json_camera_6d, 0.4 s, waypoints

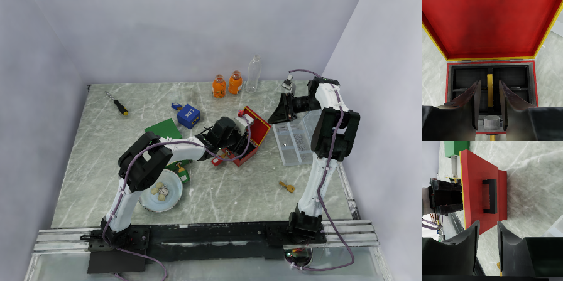R 241 -82 1008, -86 14 50, 51 6 86, 24. L 118 -4 1042, 66 -22 72, 65 65 -39, 27. Camera 952, 0 -52 -85
{"right": {"position": [0.241, -0.082, 1.008], "rotation": [-0.096, -0.988, 0.122, 0.508, 0.057, 0.859], "gripper": 0.024}, "left": {"position": [0.118, -0.004, 1.042], "rotation": [0.388, -0.725, -0.568, 0.648, 0.653, -0.391], "gripper": 0.027}}

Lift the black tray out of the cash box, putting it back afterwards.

{"right": {"position": [0.241, -0.080, 1.008], "rotation": [-0.096, -0.987, 0.127, 0.508, 0.061, 0.859], "gripper": 0.024}, "left": {"position": [0.118, -0.004, 1.042], "rotation": [0.388, -0.725, -0.569, 0.648, 0.654, -0.391], "gripper": 0.022}}
